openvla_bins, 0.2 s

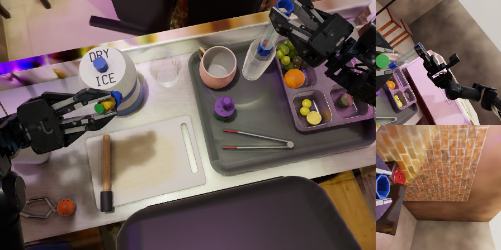R 177 -217 571, -72 -67 16, 69 -71 16, 31. L -133 -33 496, 94 -31 15, 24 91 34, 22. Camera 821, 0 -22 -98

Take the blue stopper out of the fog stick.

128 130 137 128 128 128 36 128 128 128 128 128 128 12
